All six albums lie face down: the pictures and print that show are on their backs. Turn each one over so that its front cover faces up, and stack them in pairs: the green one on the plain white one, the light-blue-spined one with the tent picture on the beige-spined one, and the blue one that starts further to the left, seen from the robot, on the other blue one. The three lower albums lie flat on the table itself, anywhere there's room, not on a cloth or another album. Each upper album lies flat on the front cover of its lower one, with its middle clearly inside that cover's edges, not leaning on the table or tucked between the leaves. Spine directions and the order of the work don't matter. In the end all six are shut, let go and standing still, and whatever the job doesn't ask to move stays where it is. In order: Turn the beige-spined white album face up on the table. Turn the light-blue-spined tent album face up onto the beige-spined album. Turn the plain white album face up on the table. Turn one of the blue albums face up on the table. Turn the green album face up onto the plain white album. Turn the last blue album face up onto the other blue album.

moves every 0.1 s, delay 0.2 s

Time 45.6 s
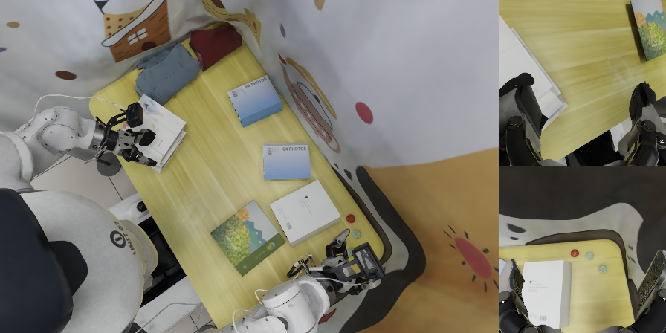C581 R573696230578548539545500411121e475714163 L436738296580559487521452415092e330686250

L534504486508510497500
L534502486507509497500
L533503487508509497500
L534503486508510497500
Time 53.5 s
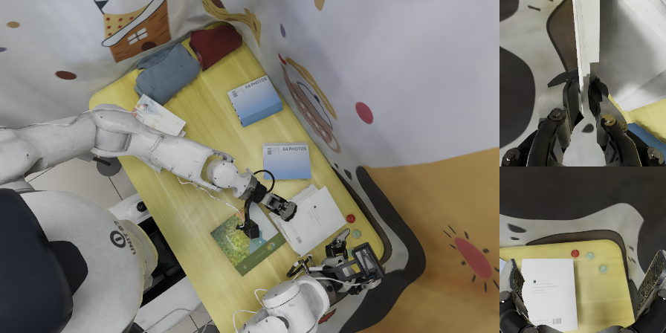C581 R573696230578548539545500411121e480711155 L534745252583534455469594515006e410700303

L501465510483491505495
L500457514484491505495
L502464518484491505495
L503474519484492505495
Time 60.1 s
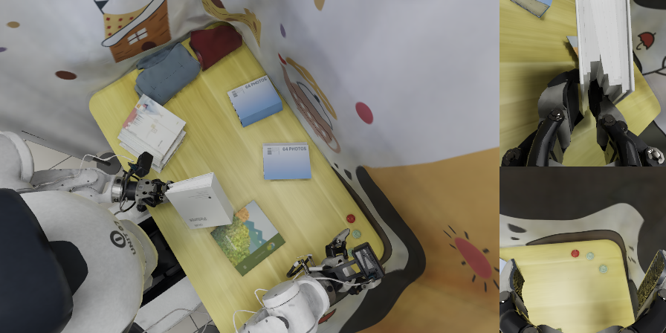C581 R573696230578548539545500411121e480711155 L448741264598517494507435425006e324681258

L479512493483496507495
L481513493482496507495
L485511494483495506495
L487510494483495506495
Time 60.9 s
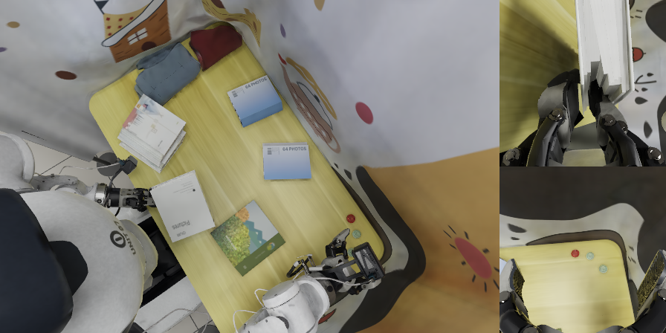C581 R573696230578548539545500411121e480711155 L435749261594533498531409473006e319672255

L498501496483495504495
L499502497482494503495
L500503497490497501495
L501506497
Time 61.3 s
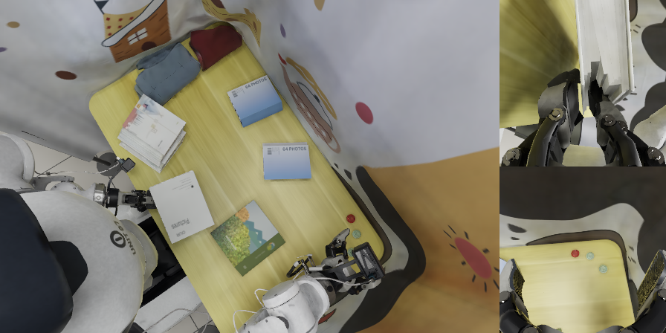C581 R573696230578548539545500411121e480711155 L434750261593537498537407498006e319671255

L501507497
L501506496
L499504496500501500529
L499503496500501500529
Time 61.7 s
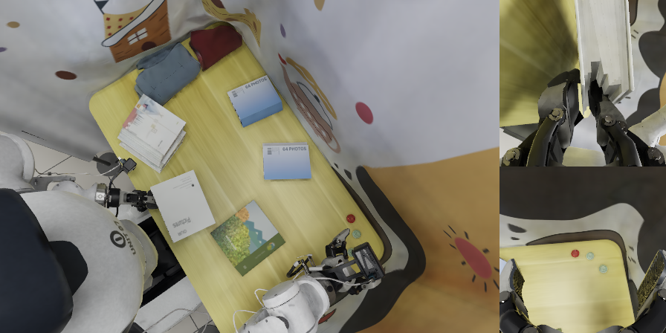C581 R573696230578548539545500411121e480711155 L434752261593537498537407499006e319672255

L499502497499501500521
L499501497
L500501497
L500501497
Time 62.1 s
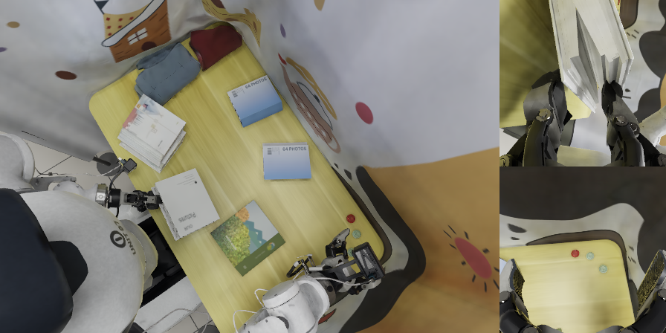C581 R573696230578548539545500411121e480711155 L434752261593537498537407500034e319673255

L499501498
L495505498500500503500
L491509499500500506500
L491514500500500509500
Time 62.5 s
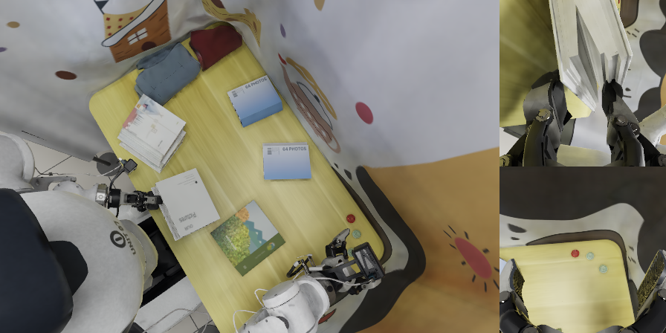C581 R573696230578548539545500411121e480711155 L433754261592539497539408499034e319672255

L493516501501500510500
L492518501501500512500
L491520501500500515500
L490512501500500515500
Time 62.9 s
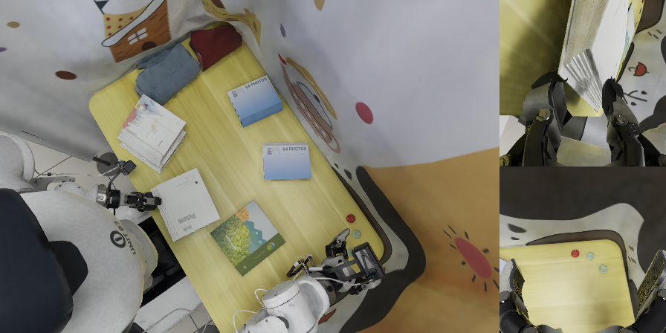C581 R573696230578548539545500411121e480711155 L429761261585553497553415499034e319671255

L489504501501500514500
L484500501501500511500
L480498500500499507500
L480491500500500505500
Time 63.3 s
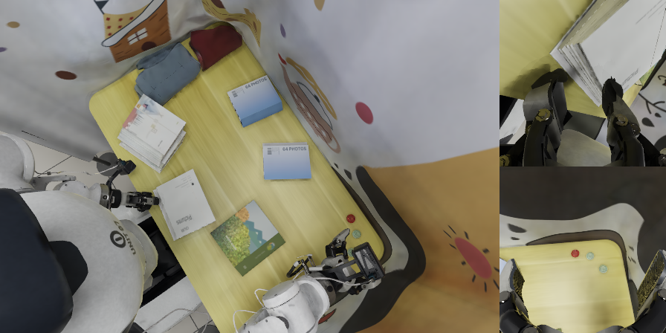C581 R573696230578548539545500411121e480711155 L424765261572569498569428498034e318669254

L482483501500500504500
L489467501500500498514
L493456501500500494514
L495449500499500491520
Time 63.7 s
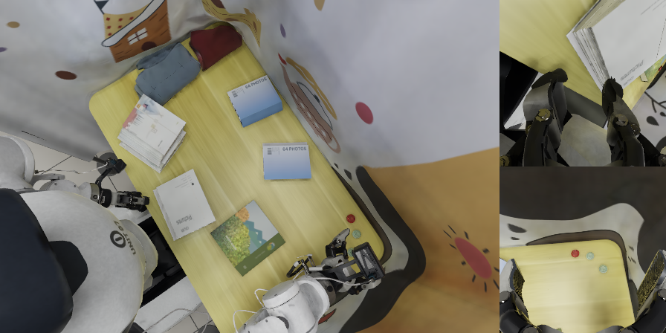C581 R573696230578548539545500411121e480711155 L418757261570571498571430498039e315658255

L496446500499500489514
L496470500500500494507
L496493500
hold
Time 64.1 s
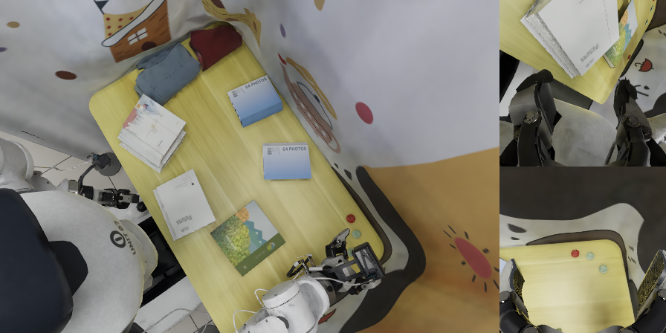C581 R573696230578548539545500411121e480711155 L417739261579561497561421498059e312644257

hold
hold
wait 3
R495511510498494502487 L507500503505505499505
R491522520497489505487 L513501505510510497505
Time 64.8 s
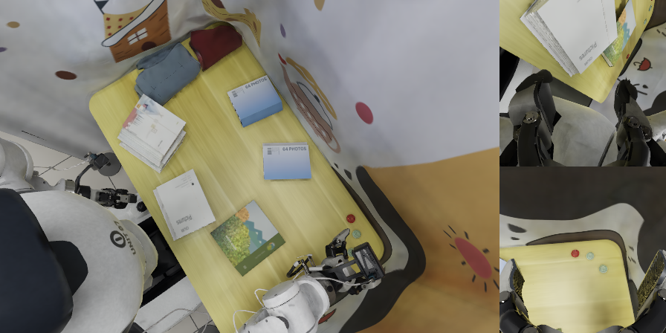C581 R573696230578548539545500411121e480711155 L416739261579562497562421498059e312643258

R493519515497492505492 L512500505508507497500
R494517515497493504488 L512502505507506498506
R491522521497492504489 L515503506509508498505
R491524522498493504494 L517502507509509498500e500521517
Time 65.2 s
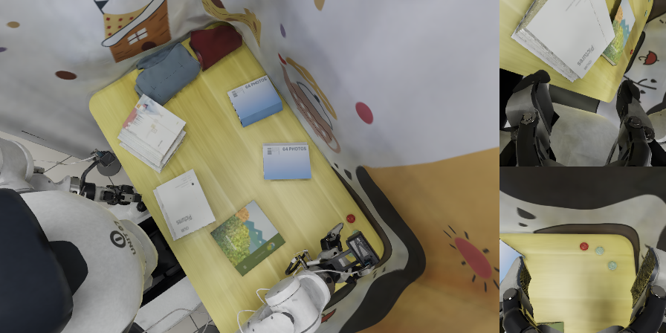C581 R570704237570554547556499417105e480710155 L421739263580560496558421482066e312648261

R490524523498493503491 L519503508509508498505e502524519
R490525523497493503491 L523502509510509497505
R490524522497493503494 L522502509509508497500
R490523523498494503491 L524503510509508497506
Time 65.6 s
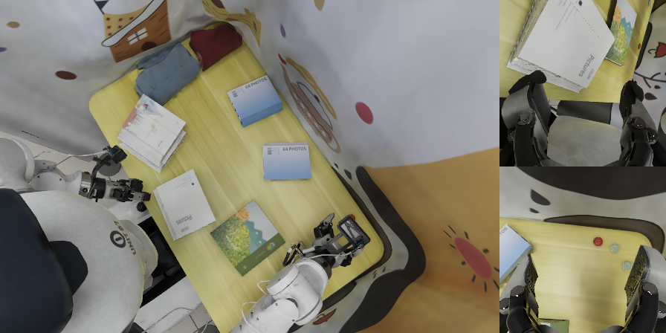C581 R566714246562559551564499424091e481711158 L428740267581558494552423464073e313657266

R489525524498494503492 L527504511510509497505
R490524522498494503495 L526502511510508497500
R491524522497494502500 L527502512510508497506
R490525524497493502500 L530504513510509497505
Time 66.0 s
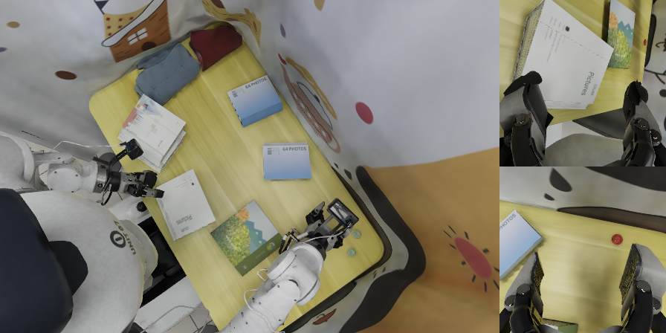C581 R562724255555563555571499430083e481711161 L438741271583555492544427447078e316669272

R489523522498493503500 L529503513509508497500
R490523521497494503500 L530503513509507497505
R490525524497494502500 L532504514511508497505
R490523523497494502500 L530503513510507497500
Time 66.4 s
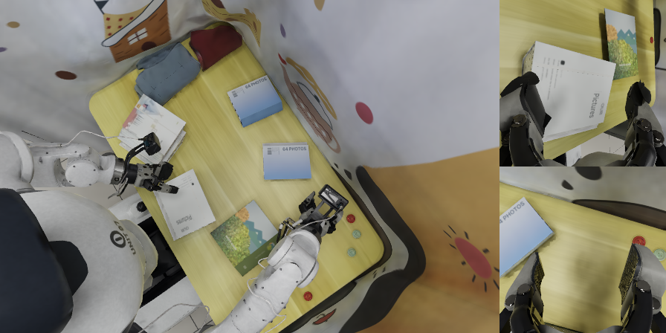C581 R558734264548567557577499436083e482711166 L450742276584553490534434433084e322680279

R490523522497493503500 L530503514510507497500
R490524524496492503500 L532504514510508497500
R490523522496492502500 L531503513509508497500
R491520521496491502500 L531503514510508496500
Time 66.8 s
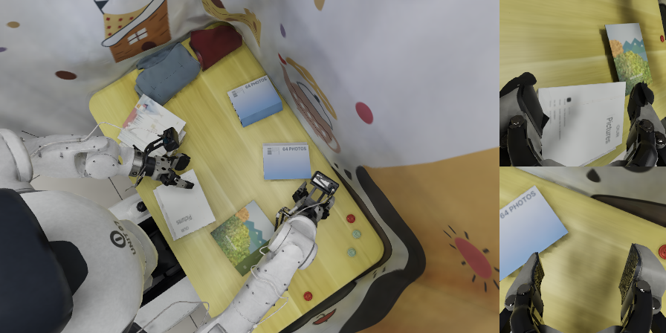C581 R554744273539572558583499445083e483710172 L462744281585551488523443421087e332690285

R492521520495490503500 L533504515511508496500
R493518518495491503500 L529504513510507497500e526517510
R496508510497495501500 L530502513510507497500e527516509
R499501503 L533503514511508496500
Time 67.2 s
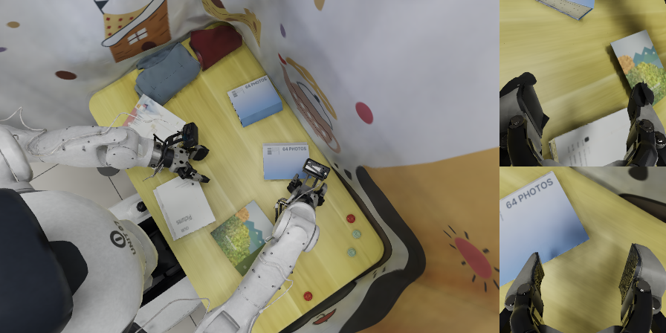C581 R550753281529577557590498457083e486708177 L474745287586549486511455411087e342697292

L528502513509506496500
L528503512510506496500
L531504513513509496500
L524502510509506497500
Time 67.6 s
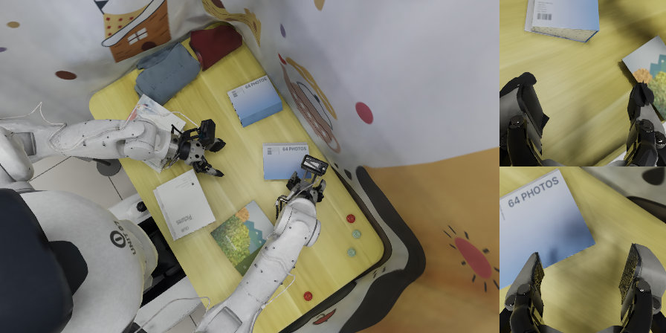C581 R550753282528577557591498458083e487707179 L486746292587547484499469405087e352702296

L511500505523512494500
L502501500541522492500
L499502499547525492500
L500500499547525491500
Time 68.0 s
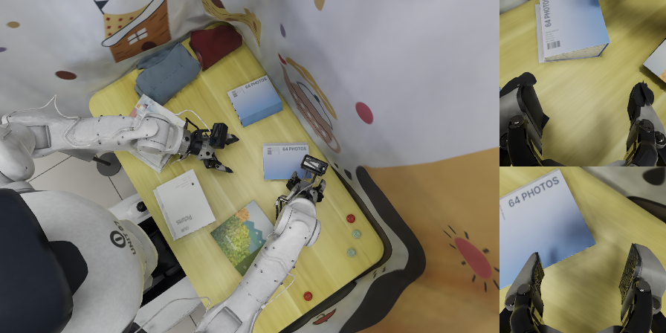C581 R550753282528577557591498458083e487707179 L492746295588545483477508403087e359701303

L501500497546525491500
L501500498546525491500e506488519
L500500499547525491500e506488517
L500500499547524491500
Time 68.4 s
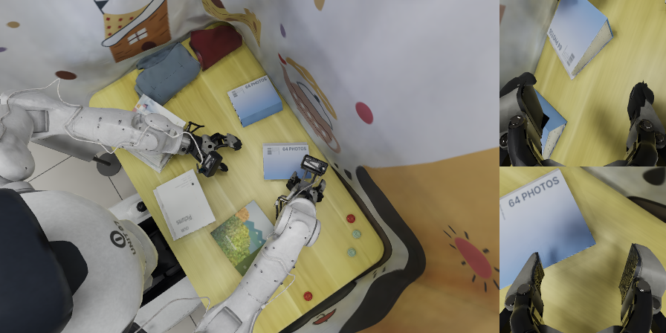C581 R550753282528577557591498458083e487707179 L492746295587545483453570447087e361695314

L511500503531517492500
L519500506514510495500
L517501509507505497500
L515501507507504497500
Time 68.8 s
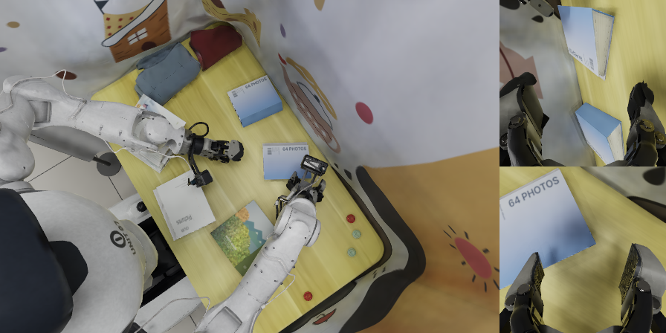C581 R550753282528577557591498458083e487707179 L495746296588545482454589498087e364692319

L513502505508504497500
L512501504506504497500
L510500504505504498500
L506500503503502499500
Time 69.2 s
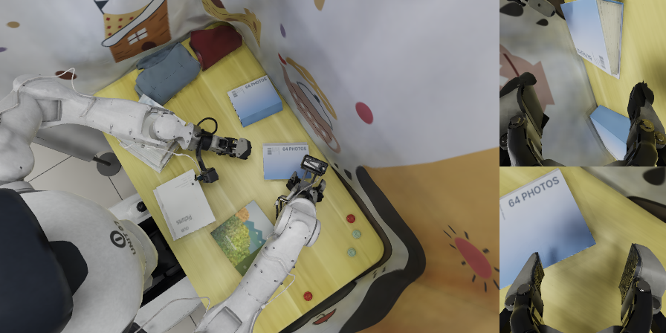C581 R550753282528577557591498458083e487707179 L500747298588543481458590509087e369693320

L505500502503502498500
L505501502504503498500
L506501503505503498500
L507500502505503498500
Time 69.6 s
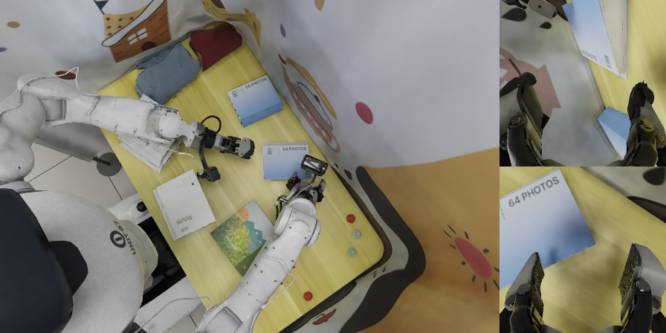C581 R550753282528577557591498458083e487707179 L502747299588542480460590516087e372693320

L506500502505503498500
L505500502503502498500
L503500501
hold
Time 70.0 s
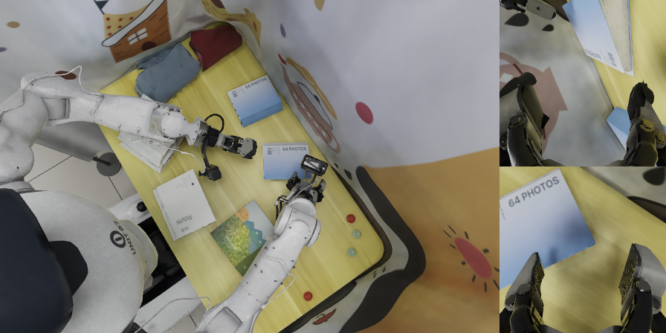C581 R550753282528577557591498458083e487707179 L504747301589541479464590523087e373693321

hold
hold
R499511498
R497522496
R496524496
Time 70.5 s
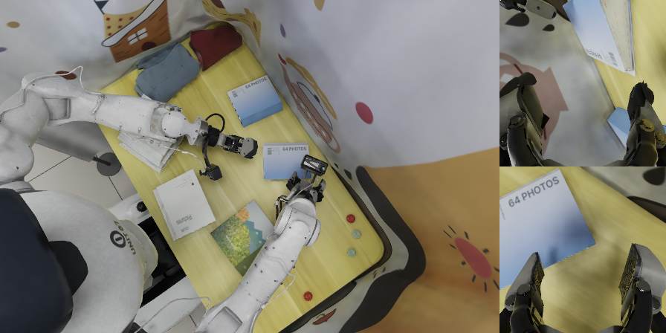C581 R550754282528577558591498458083e487708179 L505747300589541479464590523087e374693321

R498520497
R500513496
R499511492
R499512486
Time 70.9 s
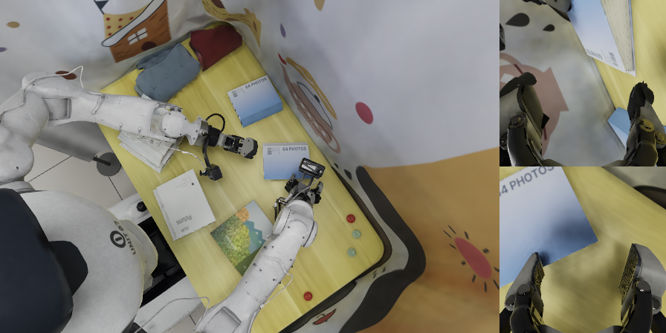C581 R549760281528576558591498458083e486708178 L505747300589541479464590523087e374693321

R499514481
R499516480
R498516480
R498516483
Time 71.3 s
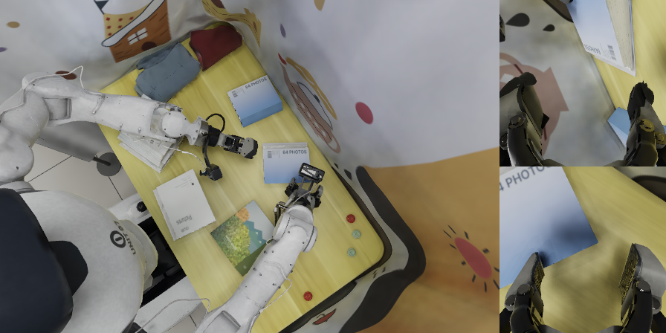C581 R550763277528576558591498458083e485709175 L505747300589541479464590523087e374693321

R498513489
R499495491
R500483488
R502467485
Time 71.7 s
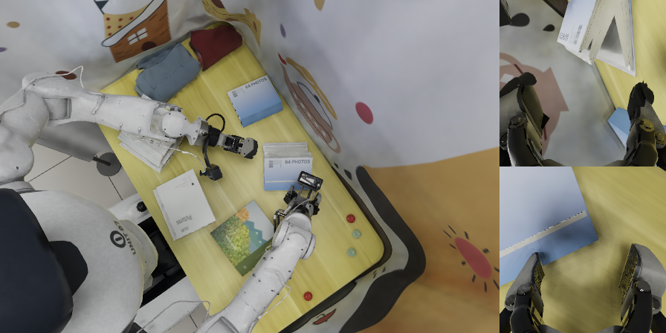C581 R549767271527578556591498458082e484710170 L505747300589541479464590523087e374693321

R502460480
R503458473
R502461468
R502478479
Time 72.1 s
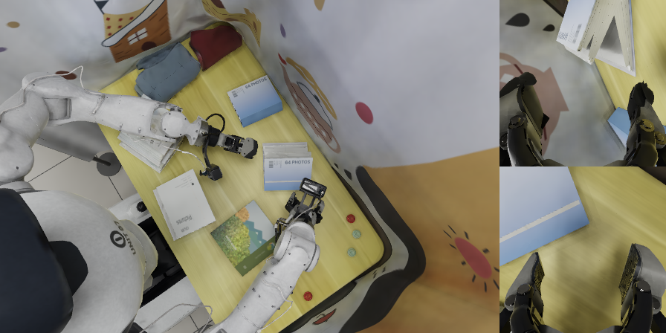C581 R549752263527578557591498458082e484710164 L505747300589541479464590523087e374693321

R502493494
R499500500
hold
hold
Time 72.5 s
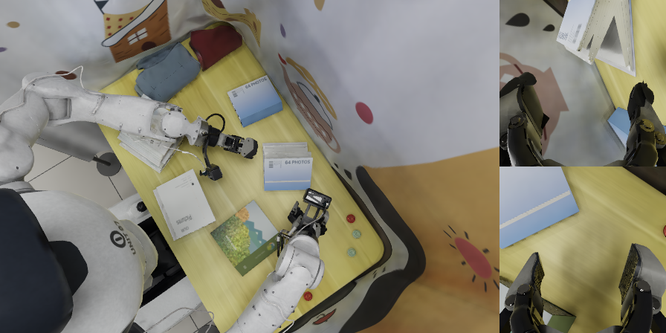C581 R550747258528577557591498458082e483710158 L505747300589541479464590523087e376694320

R487501492500504502491 L513505495500500499500
R474503484498508504491 L526510491500500497500
R473505484498508503495 L526509490499500497500
R473504484499506502494 L524508492
R470504482498505502495 L525506492500500498500
R472504483498505502500 L524503491
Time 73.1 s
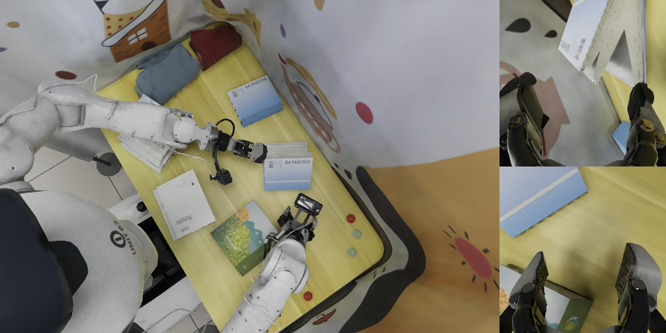C581 R539748252530580552586501448072e476712153 L515751297590538479467592523087e383697316

R472504483499504502495 L518504493
R471504481499504502495 L515503494
R473504482499504502500 L513503495
R472504482499504502495 L511505496499500500485
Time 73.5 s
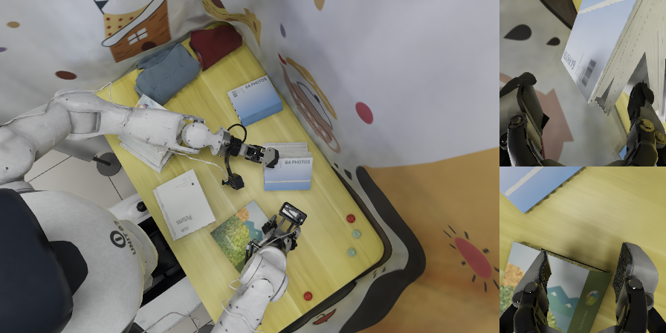C581 R528750245531582548582502443066e468712146 L523752294591536478469592523087e391699313

R470505481499505502500e483493476 L511507497499500500485
R471505483499504502500e485492477 L509508498500499500491
R471505483499503501500 L503507500500499500474
R469504482499504502500 L497508502500500500475
